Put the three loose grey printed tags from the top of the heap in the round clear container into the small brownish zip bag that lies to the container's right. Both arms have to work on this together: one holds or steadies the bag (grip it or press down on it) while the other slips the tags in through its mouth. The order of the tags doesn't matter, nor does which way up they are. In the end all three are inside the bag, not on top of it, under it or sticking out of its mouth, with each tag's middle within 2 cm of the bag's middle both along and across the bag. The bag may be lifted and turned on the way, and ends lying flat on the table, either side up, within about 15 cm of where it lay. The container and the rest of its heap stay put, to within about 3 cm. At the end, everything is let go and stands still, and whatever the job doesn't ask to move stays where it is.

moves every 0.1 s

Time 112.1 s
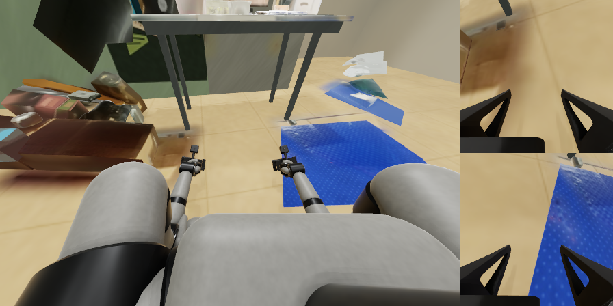C546 R582657384514567573598478501090e572601267 L443657385488568572598519498089e453601269

R499477499 L501476500 B500500499
R501453499499499500500 L501453499499501500500
R500437500500497500500 L501438500500502501500
R501438499500496500500 L501440498499502501500
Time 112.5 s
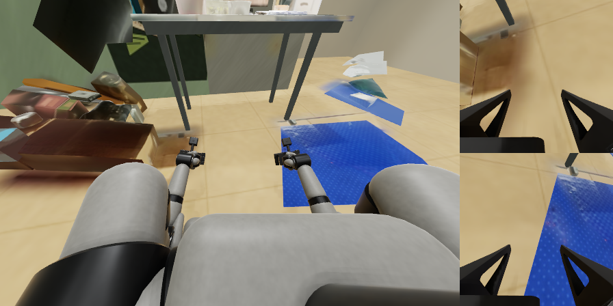C546 R581640383512568572598479504090e575601266 L445640384490569571598518496089e450600268

R498443495499496500500 L502442497498503501500
R500443494499496499500 L504440498498503500500
R497440494499495500500 L505438497498503500500e491489515
R497439493499495500500 L506438497498503500500
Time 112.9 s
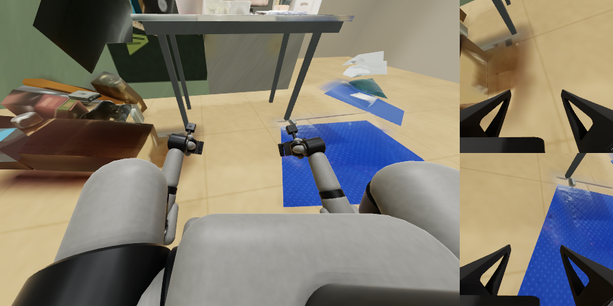C546 R579617380508570571597479510090e581597268 L447617382492572569598518492089e446597272

R495439492499494500500 L508439496498504501500
R493440490499494500500 L508439495498504501500
R494440489499494499500 L510438494498504500500
R492440489499493500500 L509439495501507500500
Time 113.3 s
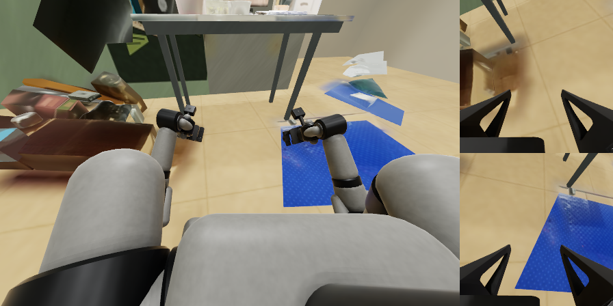C546 R575595375500572570596480520090e588590273 L453595380498574568598516485089e441589280

R496463494499496500500 L502459493497502502500e480462506
R501460492499497498500 L497455496500503502500
R500473493 L502472496498502500500
R504483498 L501484496496498502500
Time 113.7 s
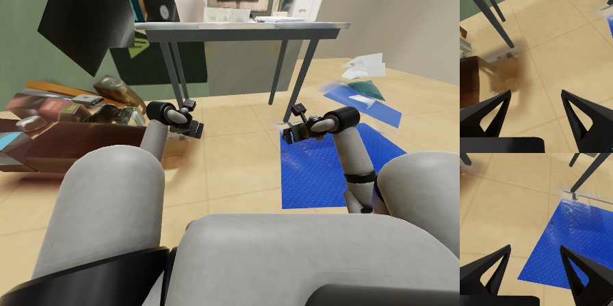C546 R571593370497572569595481525090e592587271 L451592376499574568597517482089e434586278

R500470494499498499500 L502470495499502501500
R499475492498498499500 L507476493497503500500
R499480498 L502483495496499502500
R496469493499496500500 L502471495498502501500
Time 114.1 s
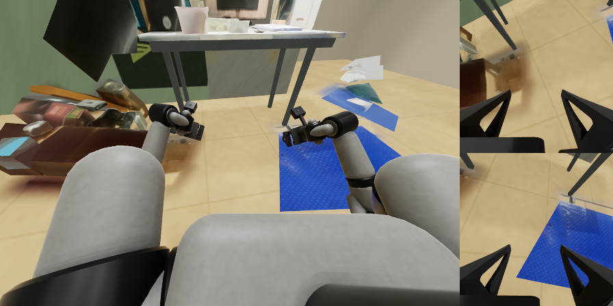C546 R578594375495573568593480529090e602585275 L459591379499575566597517482089e443584281

R496476491497497500500 L506478493497502499500
R498480497 L501484495496498502500
R497469494499497500500 L503472495498502501500
R498476491497497499500 L507476493497503500500
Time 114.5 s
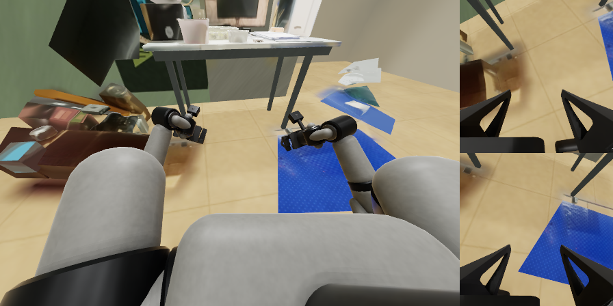C546 R572598369493575566593480532090e598586269 L457595375502577564596516478089e437586279

R498482497 L501484495497499502500
R497470493499496500500 L503471495499502501500
R497477491498497500500 L508477493497503499500
R499482497 L502483495497499501500
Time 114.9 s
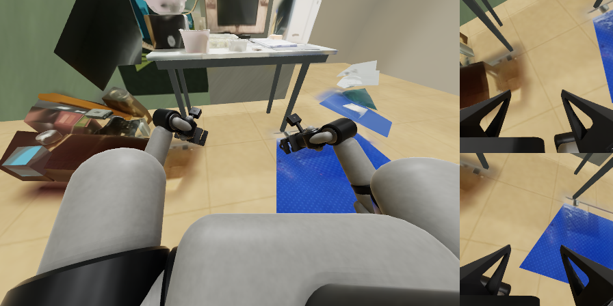C545 R569602364490575566591481536090e600587265 L458599371502577564596517477089e436588275

R497471492498497500500e510461495 L503471494498503501500
R497476490497496499500e512459495 L507477492495501500500
R497460491499495498500 L504464492499505501500
R499470494500497499500 L505472494498503501500
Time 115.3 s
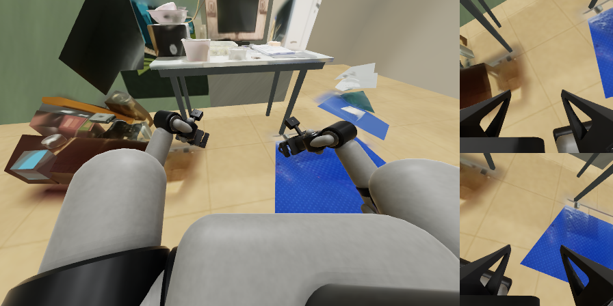C547 R568604364487576563589481541090e604586265 L462601372505579562595515472089e437589277

R498482496 L503482495496498502500
R497474491497496500500 L503474494498502501500
R498478491496497499500 L505477493497503499500
R499482497 L502483495496498502500
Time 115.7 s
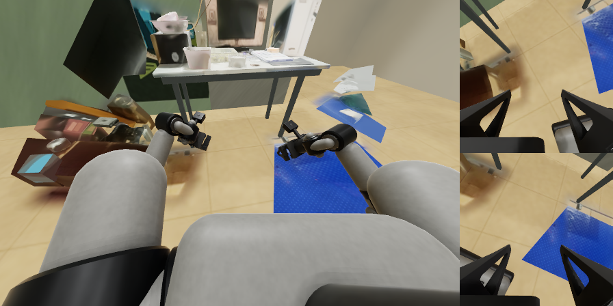C545 R567606362484578561588482545090e606583264 L464602371506580560594515470089e436588277

R497470493499496500500e512456495 L503472494498502501500
R497476491498496500500e513453494 L506477492496503500500
R502482498 L502484495496498502500
R500471494499497498500 L503472494498502501500
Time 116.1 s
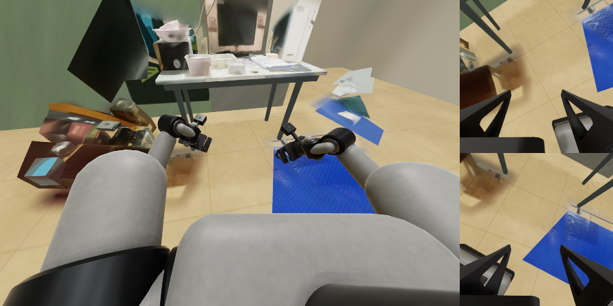C546 R569608360481578560585483549090e613580263 L469605370507581558594515468089e440588276

R499478490497497499500 L506477492496502500500
R499483497 L501485495496499503500
R496471492499496500500 L504473493497502501500
R497477490497496500500 L507476491495501500500
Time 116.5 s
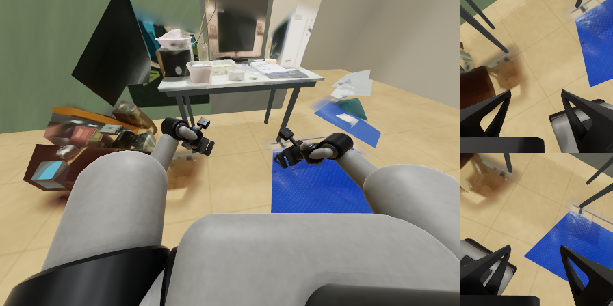C545 R563609357478579557583484554090e612576261 L468606367509583555593513465089e437586275

R495462489498494499500e511450498 L504464491498505501500
R497472493499496499500e509452498 L503473494498502501500
R499482497 L502483495496498503500
R498473492499496499500 L505473493497503501500
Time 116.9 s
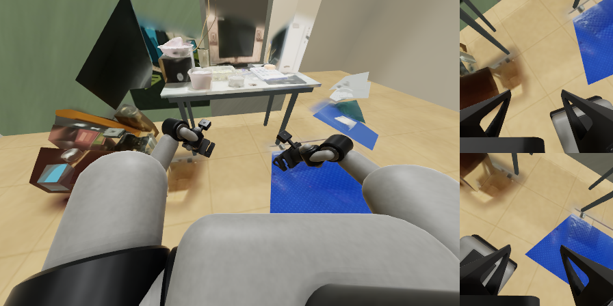C546 R556610353475580554579485559090e610570260 L465606365510584553592513462089e431585274

R500477492497497499500 L506477491495500501500
R497463490498494499500 L504466491497504500500
R496472493499495500500 L503473494497502501500
R504482498 L502483495496498503500
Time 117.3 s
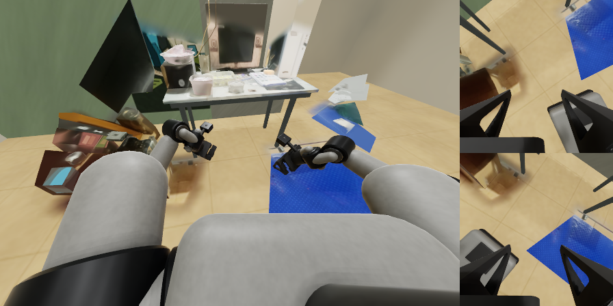C547 R557617343473581551576485564090e616568253 L469613356512585550590512458089e431589268

R497474492498496499500 L503473493497502501500
R499478492497497500500 L505476491495500501500
R497464490498494500500 L503467490497505501500
R497473493498495500500 L504474493497502501500
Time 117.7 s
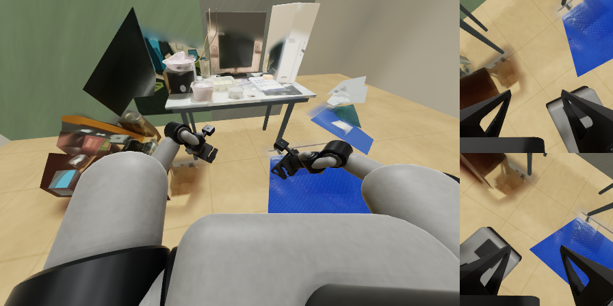C546 R555618346469583547572489569090e617563259 L470614359515587547589509455089e430588273

R504482499499498497500 L502482496497499503500
R497472495499495499500 L504473493497503501500
R497477493498496501500 L505478491495501501500
R497464491498493500500e505444502 L502468491497504501500
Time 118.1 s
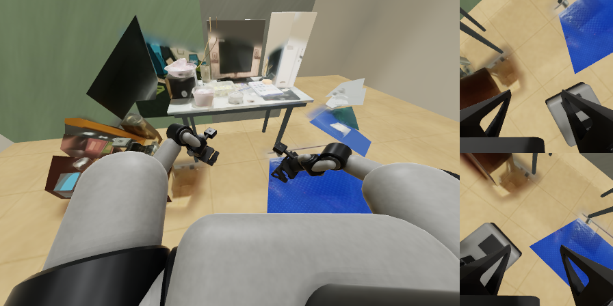C546 R556620342467584543568489573090e621557258 L475615356515589543587508452089e432585271

R498473493499495500500e503452502 L504473493496501502500
R500464491498494498500 L503465491496505501500
R498474494499496499500 L502474493496501503500
R498464492498493499500 L500465493497504502500
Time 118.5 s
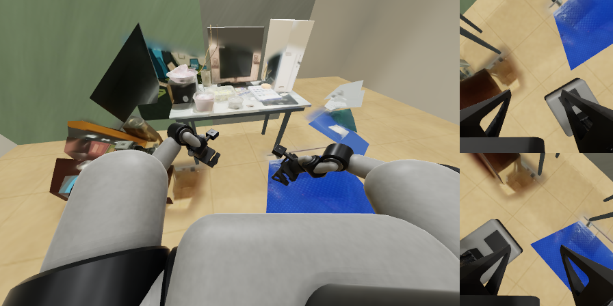C546 R555622338464585539562491578090e622552259 L476617352517590539585507447089e430584271

R497474493498495500500 L503474493496500502500
R500465492498493499500 L501467492496504501500
R499474495499495500500 L502475493496500503500
R500467493498493499500 L501467491496504501500
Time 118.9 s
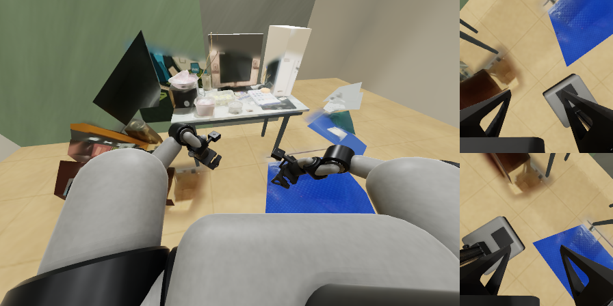C546 R555624331461586533556494583090e624549256 L480619347519592535582504443089e430583270

R499475495498495500500 L501475493497500502500
R500468493498493499500e500452502 L501467491496502503500
R498458489497490500500e501441503 L502460488495506501500
R502465496499493499500 L501468491495503502500
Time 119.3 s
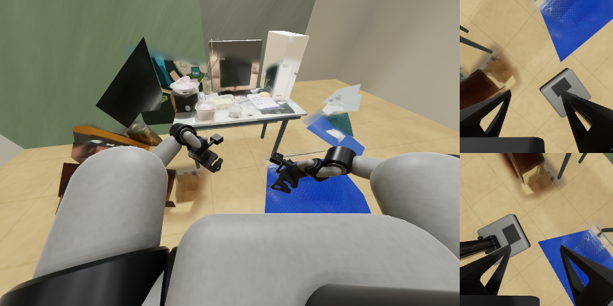C547 R552623329457587524547498588090e623544259 L481618346521594528578501438089e427579273

R506464500500492497500 L496465495496502504500
R499461489496489500500 L499461489494504502500
R501469494498493500500e499460501 L498468493496503502500
R503483501 L495482501500499503500
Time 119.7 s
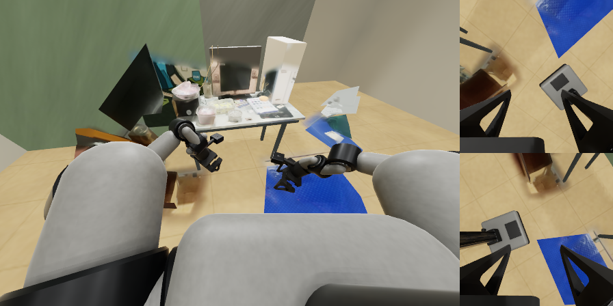C546 R550620328456588518537500593090e620538260 L478614346521595524575500434089e422572277

R501493501 L498495499
R502497504 L500501496
R502498503 L499501498
R502499503 L499501498
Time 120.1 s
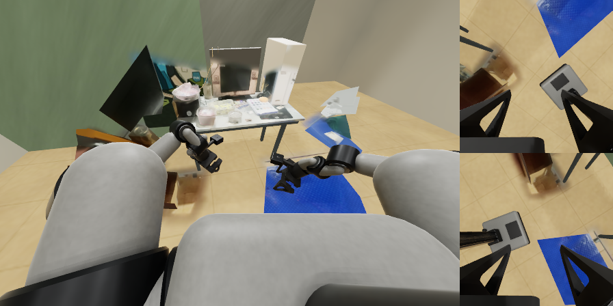C546 R548624327455588518537500593090e619542260 L475619344520595523576500436089e421576274

R502499502
R501499501
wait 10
L500498500
hold
hold
hold
hold
hold
hold
B505499500
B510499500
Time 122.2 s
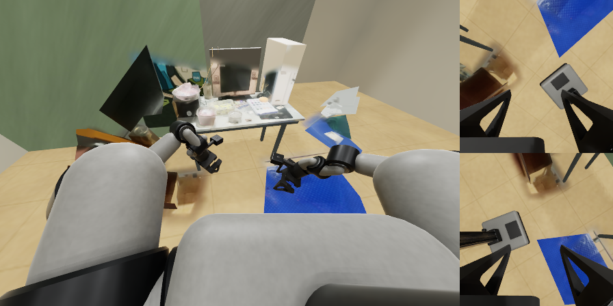C546 R548624327455588518537500593090e619542260 L475619343520595523576500436089e421576275

B515498500
B518498500
B519497500
B519497500
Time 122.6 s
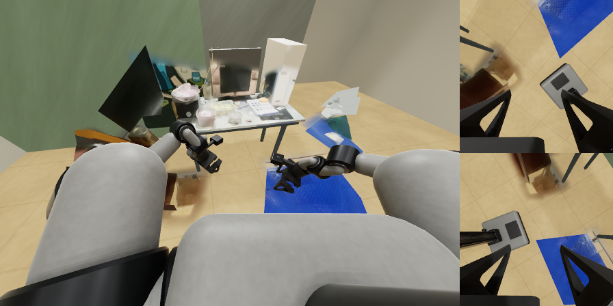C546 R553624328456588518537500593090e623542260 L480619344520595523576500435089e425576276

B519497500
B520498500
B520498500
B520498500
